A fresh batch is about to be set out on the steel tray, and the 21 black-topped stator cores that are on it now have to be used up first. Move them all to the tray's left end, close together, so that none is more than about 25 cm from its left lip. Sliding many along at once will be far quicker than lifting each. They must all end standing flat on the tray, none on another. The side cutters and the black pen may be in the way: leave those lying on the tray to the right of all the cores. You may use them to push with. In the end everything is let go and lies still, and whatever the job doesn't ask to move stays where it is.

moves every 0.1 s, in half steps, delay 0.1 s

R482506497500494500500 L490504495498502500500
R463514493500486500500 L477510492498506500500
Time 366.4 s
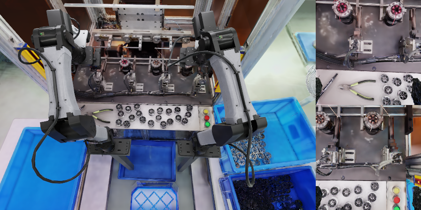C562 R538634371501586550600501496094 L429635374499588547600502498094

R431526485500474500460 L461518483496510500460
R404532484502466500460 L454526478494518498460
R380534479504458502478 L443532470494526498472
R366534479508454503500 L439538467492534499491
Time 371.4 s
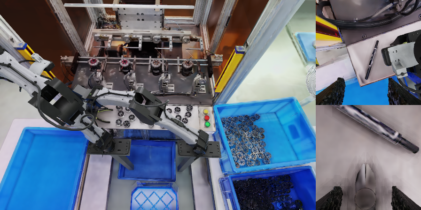C562 R406712349455589505511500599053 L384655356512595530592500462046

hold
hold
hold
hold
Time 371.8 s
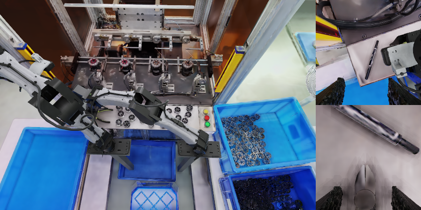C562 R406712349454589505511500599053 L384655356512595530592500462046

R502504498500502498484
R502506500500502498484
R504506500500502498460
R504506502500502498463
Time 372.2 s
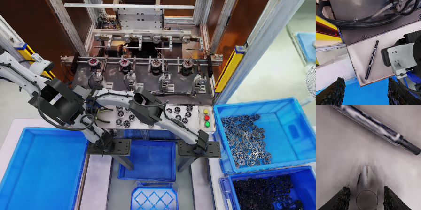C562 R406712349454589505512500599021 L384655356512595530592500462046

R504506502500502498481
R504506502500500498481
R504506500500500498481
R504484500
R506462500
R518432501
R526404500
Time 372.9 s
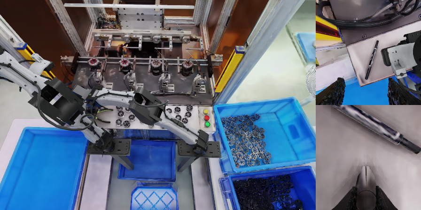C562 R407712348456589504512501599021 L384655356512595530592500462046

R534392499
R536376503
R526378504503500508490
R518396505505500510490
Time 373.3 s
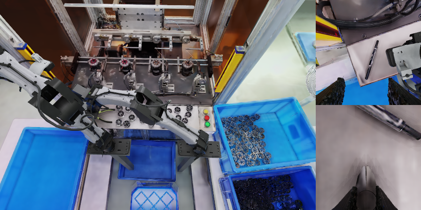C562 R410707347458591504512502599021 L384655356512595530592500462046

R515420507505500508490
R517436507
R513438507
R511434507502500506490
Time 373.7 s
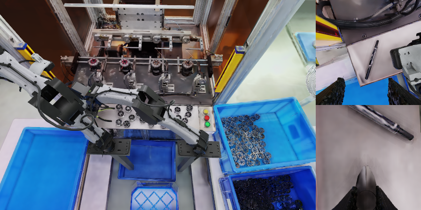C562 R411705347458590504512502599021 L384655356512595530592500462046

R511436507502500506490
R507444507502498506490
R502462506502498506490
R500484500
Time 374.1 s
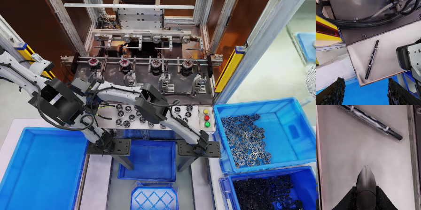C562 R412696348455589505513501599021 L384655356512595530592500462046

R500502496
R500510496
R498508496
R498506496
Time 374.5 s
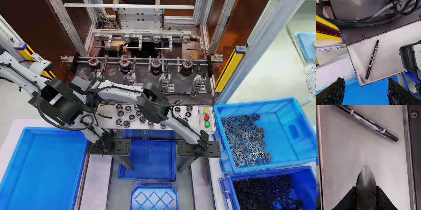C562 R412696348455589505512500599021 L384655356512595530592500462046

R498506496
R498506496
R498506496
R498504498
R498504498
R498504500
R498504500
R498504500
R498504498
R498504498
R498502500
R496500500
R496500500
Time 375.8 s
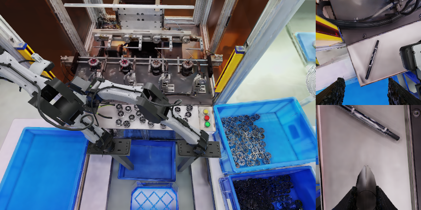C562 R412696348455589505512501599021 L384655356512595530592500462046

R516490501
R536482499
R572458498500502502490
R593416505505504508490
R612380515507516513490
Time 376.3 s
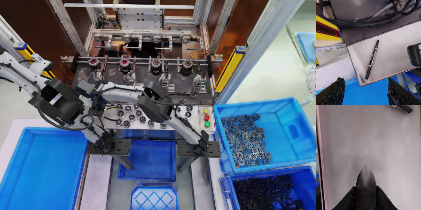C562 R425700345463593501512503599021 L384655356512595530592500462046

R620366521509528517490
R630378524509536515490 L502510498500502500500
R638396525507542509490 L502520496498504500500
R645410533506546504490 L505538492496508502500
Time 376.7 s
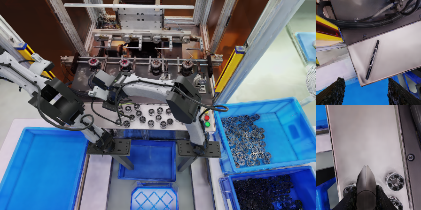C562 R446680346456589508524503597021 L383655356512595531592501462046

R652416538504548500490 L509554487494512500500
R663422537502548496490 L511566485494516504500
R671426535499548492490 L509568485497520508500
R673430532497548490490 L509576485497524512500
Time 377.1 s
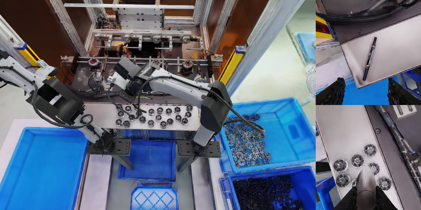C562 R468664353454586521544502590021 L385667354516595525591495458046

R673434532495546488490 L507578487497528514500
R673438532495546486490 L505582490497530516500
R669434535495544488490 L503586492497530518500
R662420539497540490490 L502586494497530518500
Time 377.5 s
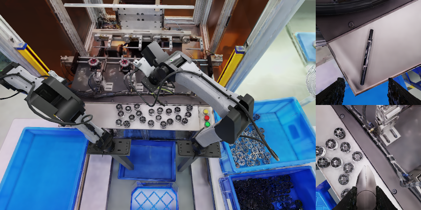C562 R494655361463588530566502575021 L386682351517597519586495450046

R658410542499536492490 L502586498497530516500
R651410536498532494490 L498578502499526514500
R645416533494528496490 L500576502499522512500
R624436526490524495490 L502572502501516508500
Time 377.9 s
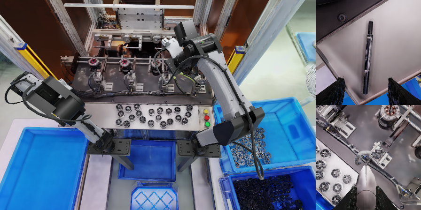C562 R521638372472586543583499556021 L385694351513598516582499442046

R604454524486518495490 L504566502500512504500
R573476510484510497490 L506552502500510502500
R550484502486506499490 L506542502498510502500
R525494492488502499490 L510530499498508500500
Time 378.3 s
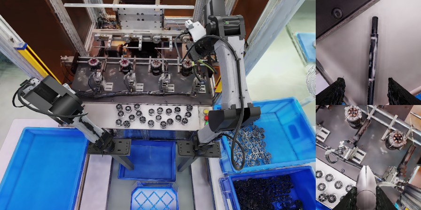C562 R536630378479587544589498546021 L384702351511598517580501441046

R507500487490498501490 L514522497498508498500
R499504488492498501490 L518516497498508498500
R499504492492498501490 L522514494496508496500
R502502494494500500490 L523514492496508496500
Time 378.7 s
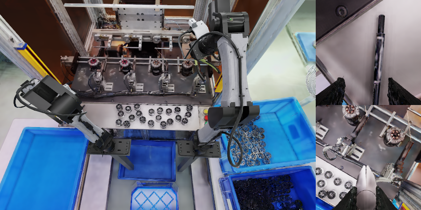C562 R537630377479588543589499546021 L383703352509598518580503441046

R502502494494500500490 L523514492496508494500
L520510494498506496500
L510504497
L506502498
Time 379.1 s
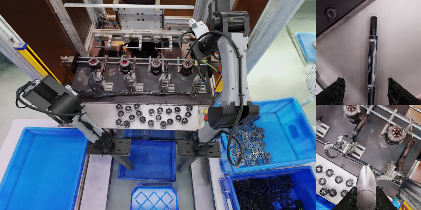C562 R537630376478589541589500546021 L386704351512598516579500438046

hold
hold
hold
hold
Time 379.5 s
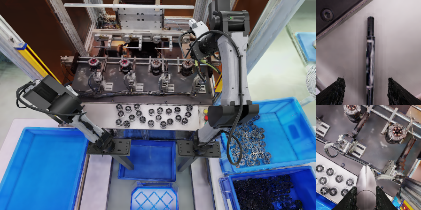C562 R537630376478589540589501546021 L386705351512598516578500438046

L502518500500502500500
L502536502
L500544504
L494542506
L489530507
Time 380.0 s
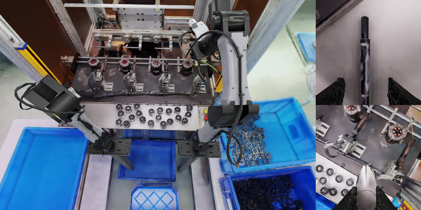C562 R537630376478589540589501546021 L387710350513598515578499437046

L489522507
L491518507
L492518505
L494514502
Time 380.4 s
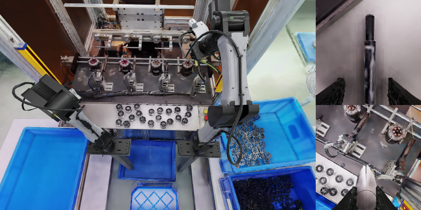C562 R537630376478589540589501546021 L386713351512598516578500437046

L496510502
L498508500
L498506500
L500506500
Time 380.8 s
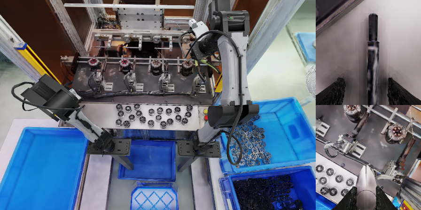C562 R537630376478589540589501546021 L386713351512598516578501437046

L500506500
L500506500
hold
hold
L500502500498502500484
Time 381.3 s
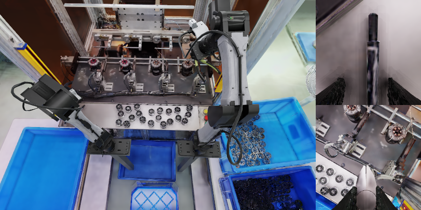C562 R537630376478589540589501546021 L386713351512598516578501437046

L500502500498502500484
L500502500500502500462
L500502500500500498469
L500502498500500498489
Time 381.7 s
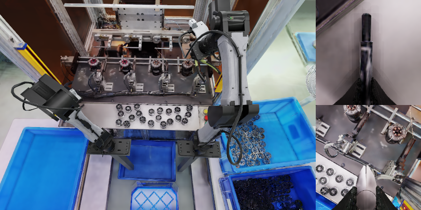C562 R537630376478589540589501546021 L385713352511598516577501437011

L502502498498500498490
L502502498498500498490
L502502498498500498490
L502486498
L502468498
L510446497498496498490
L514422497500492498490
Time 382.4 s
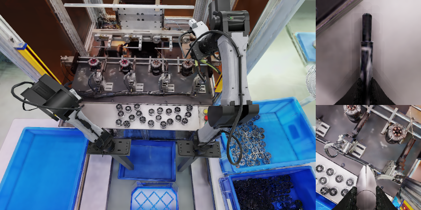C562 R537630376478589540589501546021 L386713351513598514577499436011

L514414501502488502490
L514414503502484504490
L512436503502486502490
L506456502502488500490
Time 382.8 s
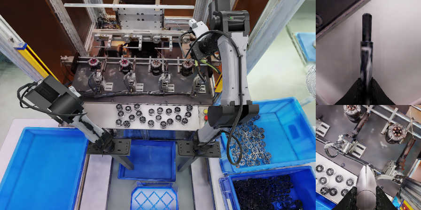C562 R537630376478589540589501546021 L389705351512598515579499438011

L500466500502490502490
L494466502504492504490
L494466504504492504490
L494466504504492504490
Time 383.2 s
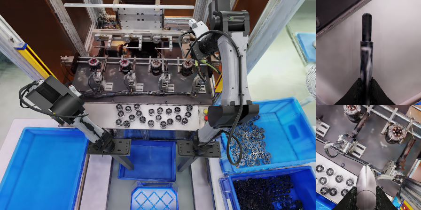C562 R537630376478589540589501546021 L390705350513598514580498440011

L492470505504494504490
L494480504504496504490
L498492502
hold
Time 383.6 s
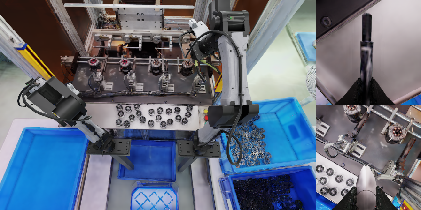C562 R537630376478589540589501546021 L389701351511598516581501442011

hold
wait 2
L520500500500496498490
L538500499500490494490
L576500494497480490490
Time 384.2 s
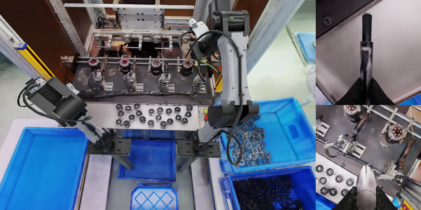C562 R537630376478589540589501546021 L389700351510598516583501444011

L609506489495474484490
L643510487494464480490
L659510485492456477490
L669510483492448475490
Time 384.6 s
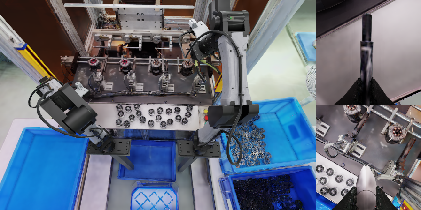C562 R537630376478589540589501546021 L409699350512598517588497453011

L671510482490442473490
L671510480488438471490
L669512479488434471490
L665512479486436471490
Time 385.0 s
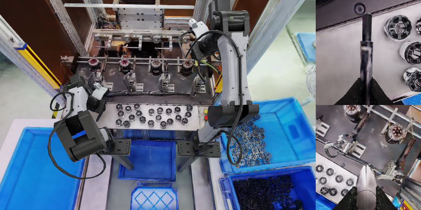C562 R537630376478589540589501546021 L437698349519596519594488469011

L659514481486438473490
L654514494488448477490
L651516504493454483490
L648514516497460486490
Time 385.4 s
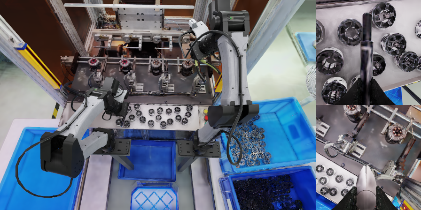C562 R537630376478589540589501546021 L466698342529595514595474481011

L651514526501462488490
L657510538505466488490
L672494548515470483490
L685484552518474476490
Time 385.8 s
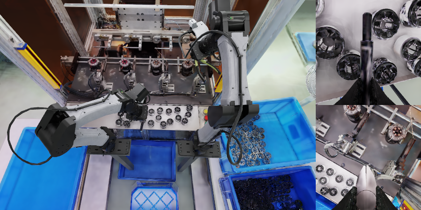C562 R537630376478589540589501546021 L489702338529596507595472489011

L686484547518476474490
L686490541516480477490
L685492535514482477490
L685494531515484481490
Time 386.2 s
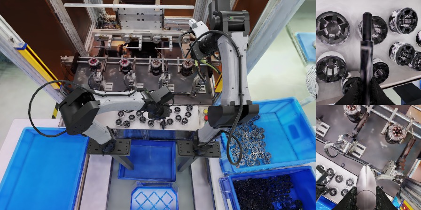C562 R537630376478589540589501546021 L516701340535593511594465493011

L683496528513486487490
L665500525514488497490
L642506523513490507490
L596522518511490513490
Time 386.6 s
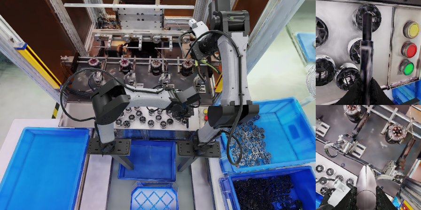C562 R537630376478589540589501546021 L545698341540591514592460495011

L561536515509492517490
L525552512508492519490
L511558511507494517490
L503560512509496515490
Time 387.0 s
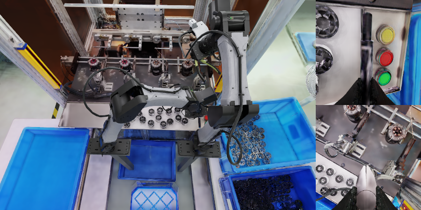C562 R537630376478589540589501546021 L553700341534593514594466497011

L503558512511498513490
L499552514511498511490
L495546514511498509490
L497536514510498505490
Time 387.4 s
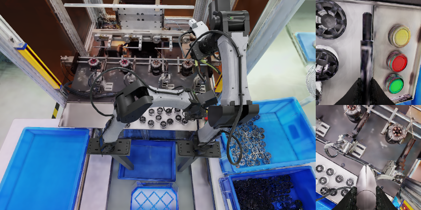C562 R537630376478589540589501546021 L552705341530594515595470497010

L497534512510498505490
L497536512510498505490
L497536512508498505490
L497534512508498505490
L497536512508498505490
L499534510508500505490
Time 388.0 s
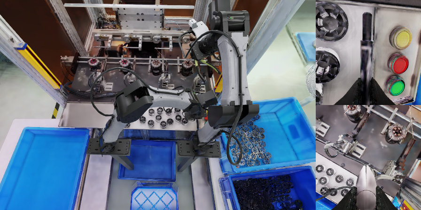C562 R537630376478589540589501546021 L552706342529594516596471497010

L498526506506500504490
L502512502
L506500502
L506496502
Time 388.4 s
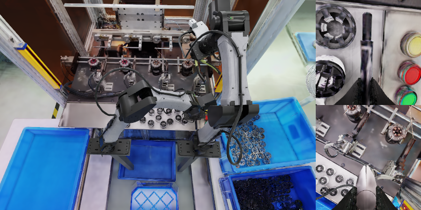C562 R537630376478589540589501546021 L551709343527594519596473497011

hold
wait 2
L496508498
L492516499
L484520497
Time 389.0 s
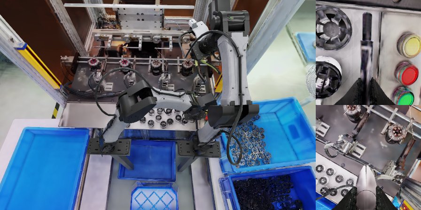C562 R537630376478589540589501546021 L551710343528594519596472497011

L478518498
L470508500
L454504502498502504490
L434500501499502510490
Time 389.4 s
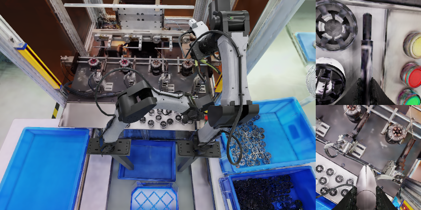C562 R537630376478589541589501546021 L550712343531593520595469496011

L414500501497502514490
L396498504497502516490
L390494507497500516490
L390490507499502516490
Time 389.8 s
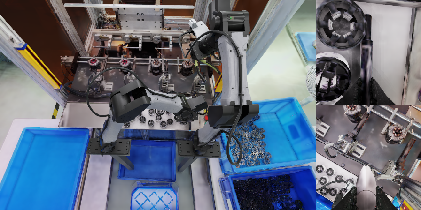C562 R537630376478589541589501546021 L539713343527594519596473497011

L394488506499502514490
L394490504499502514490
L394488506499500512490
L394490506499500512490
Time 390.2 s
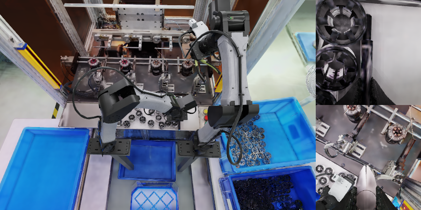C562 R537630376478589541589501546021 L526713343523595520597477496010

L394490506499500514490
L396490506499500512490
L392490507499500512490
L388490505499500512490
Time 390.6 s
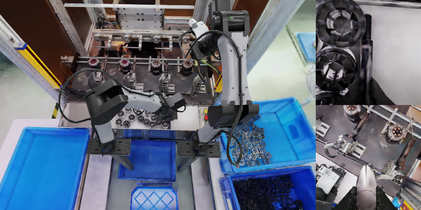C562 R537630376478589541589501546021 L513712344520596520598480496010

L388492503499500512490
L388494501499502512490
L388496499497502514490
R496508494500496500490 L387498497497502514491
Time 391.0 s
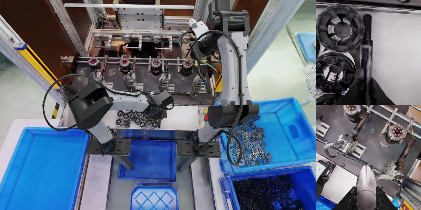C562 R537630376478589541589501546021 L500711346519596521598481496010

R489516491500492500490 L387500495495502514490
R478530480498484500490 L381502493495502516490
R471540466498478500490 L375504492495502518490
R460544453502470500490 L369508490498500522490
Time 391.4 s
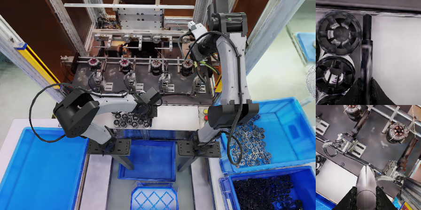C562 R536635376477590537587502549021 L489710347522595520597478495010

R452544448506464502490 L363512491498500526490
R443552444506458502490 L361514491498498528490
R439560445506454502490 L361514491498500528490
R440568447504452502490 L361514491498498530490
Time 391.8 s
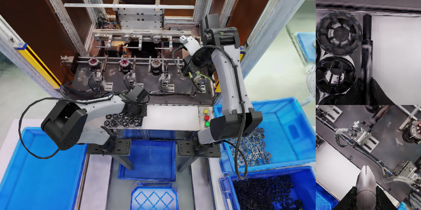C562 R529644367471590532577501564021 L476710347522595519597478495010

R440572447506452504490 L361514491498498530490
R442574450506452504490 L365512491500500530490
R444576450506452504490 L371510492500502528490
R444576454506452506490 L377506492502504526490
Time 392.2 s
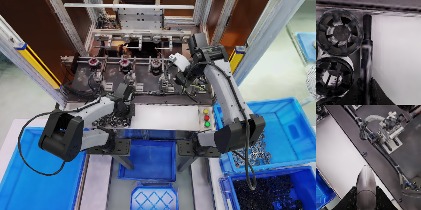C562 R521657359464590524560502580021 L460712348517597519599483498010

R446580456506452506490 L383504491500504524490
R449584460506452506490 L389502491500506522490
R451584462506450506490 L395502490500508520490
R453586466506452506490 L401500490499510518490
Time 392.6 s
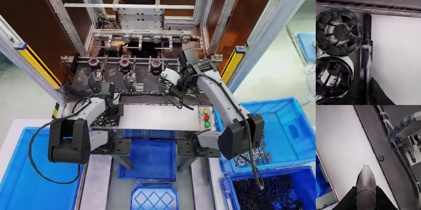C562 R514672353459590515540502592021 L444712348511597519599489500010

R455586467504452506490 L405500492499510516490
R460582471504464506490 L419498494499510514490
R464580475502476504490 L432496499499510514490
R470572478500486504490 L438492503499508514490
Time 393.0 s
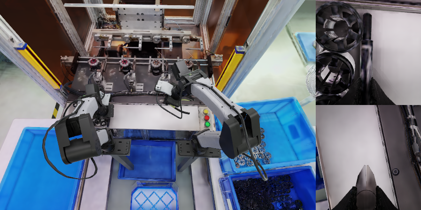C562 R508684350456589510522500597021 L433713348509597520600491498010

R476562482500492502490 L438492505499506512490
R483550487 L436494505499502514490
R487542487 L434494505499500516490
R493532487 L444492504499500516491
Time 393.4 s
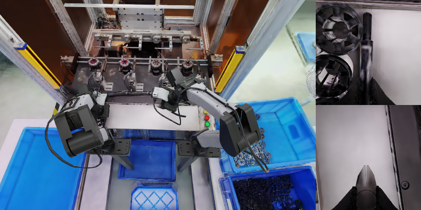C562 R505691349454588510518498598021 L429713348512597519599489495010

R499524484494500500490 L452492504501500518491
R503520482492500499490 L458492503501500518491
R504520480492500497490 L462492503501498518490
R506520477490500497490 L464492505501498516490
